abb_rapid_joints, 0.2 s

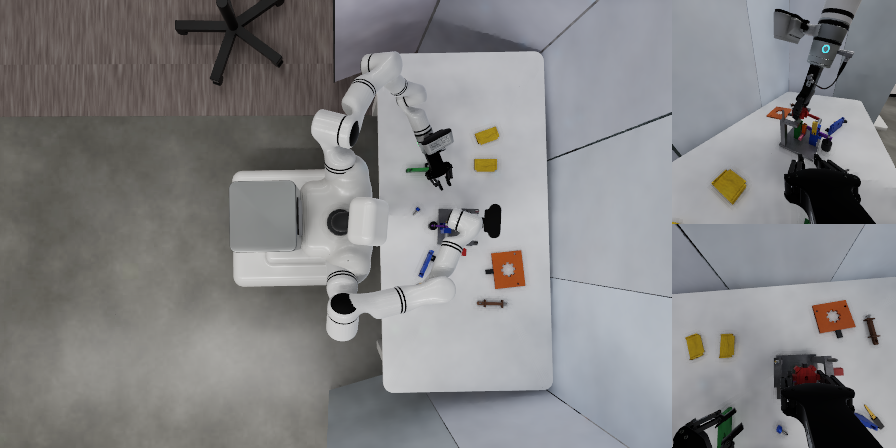R joints 87 108 -143 -52 66 71 73, 416 -10 122, 26 -3 -97, -6 -100 1, 50. L joints -25 -77 161 64 -14 40 -35, 348 132 102, 40 -79 -47, -89 -46 0, 19. Camera -17 -50 2007, 0 3 -100, 100 -2 0
T_ROB_R: MoveAbsJ [87.1,108.1,-142.9,-51.5,66.2,71.3,73.0], vmax, fine, tool0;
T_ROB_R: g_MoveTo 49.5;
T_ROB_L: MoveAbsJ [-25.3,-76.8,161.1,64.2,-14.2,39.7,-34.5], vmax, fine, tool0;
T_ROB_L: g_MoveTo 18.6;

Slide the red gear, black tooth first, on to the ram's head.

T_ROB_R: MoveAbsJ [87.4,108.4,-142.8,-50.3,66.4,71.0,72.3], vmax, fine, tool0;
T_ROB_R: g_MoveTo 38.8;
